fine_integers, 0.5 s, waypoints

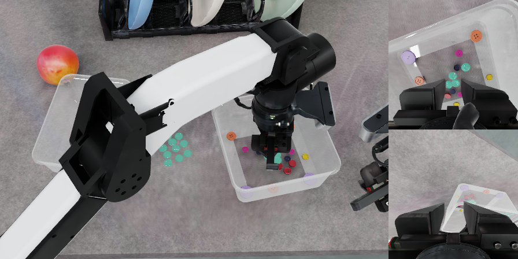R 187 -243 113, 42 22 -88, -48 88 0, 29. L 286 -116 32, -4 -6 -100, 99 -13 -3, 22. Camera -116 -11 717, 54 3 -84, 0 -100 -3
18658,-24301,11258,-6542,25730,1613,2900,28641,-11552,3178,23501,20554,-1016,2248

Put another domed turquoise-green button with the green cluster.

18656,-24315,11259,-6540,25730,1607,2950,28538,-11477,1452,23612,20550,-929,2166
